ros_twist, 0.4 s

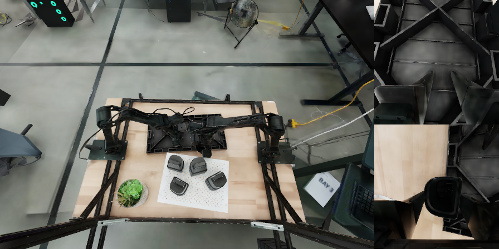R 4 -64 87, -22 11 -97, 97 8 -21, 61. L 109 60 16, 1 -51 -86, -99 -10 5, 36. Camera -257 21 941, 43 1 -90, 2 -100 0

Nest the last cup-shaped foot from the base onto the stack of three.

right_twist: {linear: {x: 0.001, y: -0.003, z: 0.104}, angular: {x: 0.00, y: 0.00, z: 0.00}}
right_gripper: {position: 0.046}
left_twist: {linear: {x: 0.006, y: -0.022, z: 0.035}, angular: {x: -0.11, y: -0.03, z: -0.01}}
left_gripper: {position: 0.036}
